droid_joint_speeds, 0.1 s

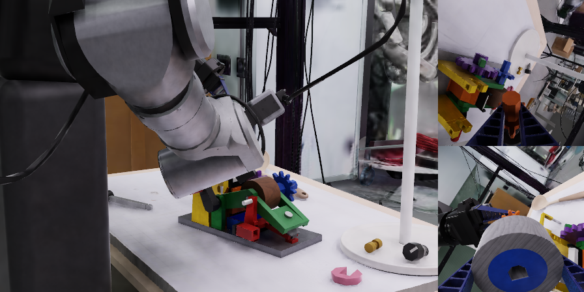R joints 5 -35 45 -94 12 -33 -11, 249 11 191, 57 82 -1, 45 -32 -83, 90. L joints 4 47 -19 -121 65 42 23, 316 107 191, 45 -63 -63, 53 -38 76, 18. Camera -261 -909 385, 47 86 -21, 88 -48 0

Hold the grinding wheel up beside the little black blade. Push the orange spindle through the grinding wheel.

[0.00, 0.00, 0.00, 0.00, 0.00, 0.00, 0.00, 0.53, 0.01, -0.02, -0.01, -0.03, -0.06, 0.01, -0.05, 1.00]
